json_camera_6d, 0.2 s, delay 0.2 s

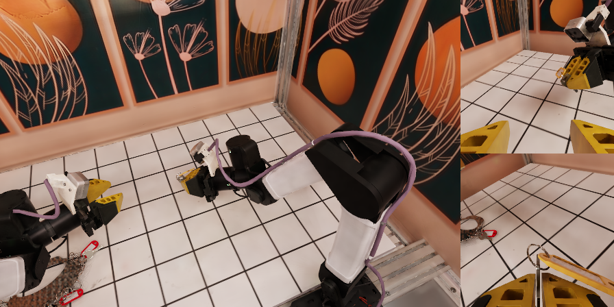R -114 75 755, -94 12 33, 24 -48 84, 3. L -265 85 660, 66 -45 60, 74 48 -46, 41. Camera 719, 0 -70 -71
{"right": {"position": [-0.114, 0.075, 0.755], "rotation": [-0.261, -0.868, -0.422, 0.240, -0.482, 0.843], "gripper": 0.003}, "left": {"position": [-0.265, 0.085, 0.660], "rotation": [0.081, -0.755, -0.650, 0.745, 0.479, -0.464], "gripper": 0.041}}

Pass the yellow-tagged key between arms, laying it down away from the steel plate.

{"right": {"position": [0.014, 0.115, 0.776], "rotation": [-0.478, -0.861, 0.174, 0.491, -0.098, 0.866], "gripper": 0.000}, "left": {"position": [-0.263, 0.089, 0.653], "rotation": [0.077, -0.767, -0.637, 0.728, 0.480, -0.489], "gripper": 0.042}}
